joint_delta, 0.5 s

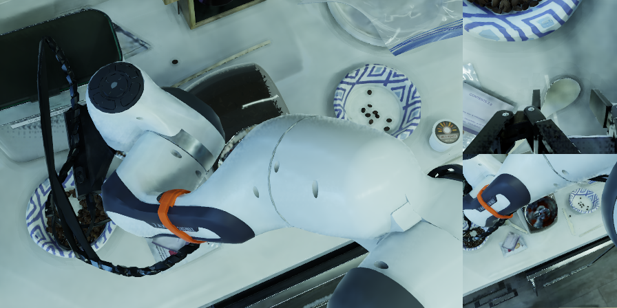R joints 14 27 28 -115 -23 139 136, 465 399 39, 4 0 -100, 98 18 4, 56. Camera 105 267 1118, 33 0 -94, -1 -100 0

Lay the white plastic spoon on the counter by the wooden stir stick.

R510525487503486522512501
